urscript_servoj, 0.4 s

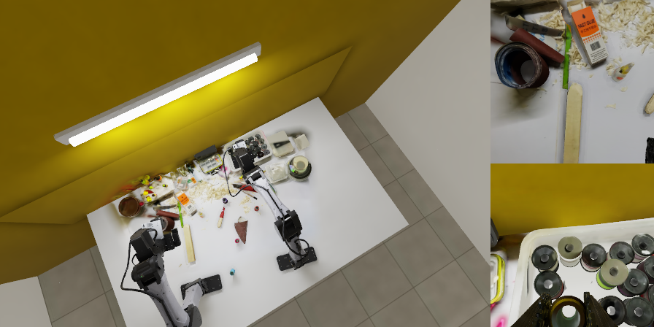R joints 16 125 111 -29 8 7, 581 -105 163, 72 6 -69, 9 -100 1, 21. L joints 12 78 98 -84 7 10, 277 288 297, 44 -4 -90, 0 -100 4, 94. Camera 205 -34 1314, 26 -7 -96, -27 -96 0
servoj([0.2844, 2.1840, 1.9308, -0.5079, 0.1415, 0.1222]) # right
rq_move(198) # right
servoj([0.2052, 1.3652, 1.7072, -1.4717, 0.1268, 0.1659]) # left
rq_move(0) # left

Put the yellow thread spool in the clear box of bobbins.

servoj([0.2650, 2.2384, 1.9775, -0.5108, 0.1129, 0.0983]) # right
rq_move(228) # right
